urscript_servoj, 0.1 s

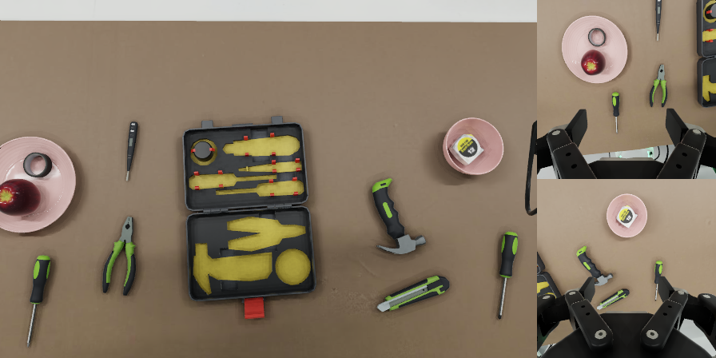R joints -6 3 5 -88 -1 89 13, 560 -410 334, -3 -2 -100, -22 -97 2, 80. L joints 0 -4 -5 -94 -1 87 5, 521 393 345, -4 0 -100, -12 -99 1, 83. Camera 439 7 869, 16 -2 -99, -1 -100 2
servoj([-0.0999, 0.0492, 0.0876, -1.5384, -0.0254, 1.5475, 0.2303]) # right
rq_move(24) # right
servoj([-0.0064, -0.0737, -0.0844, -1.6338, -0.0108, 1.5252, 0.0910]) # left
rq_move(14) # left

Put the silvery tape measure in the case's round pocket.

servoj([-0.1043, 0.1004, 0.0710, -1.6803, -0.0166, 1.7533, 0.4562]) # right
rq_move(46) # right
servoj([-0.0404, -0.2267, -0.1218, -1.9955, -0.0359, 1.7560, 0.0312]) # left
rq_move(28) # left
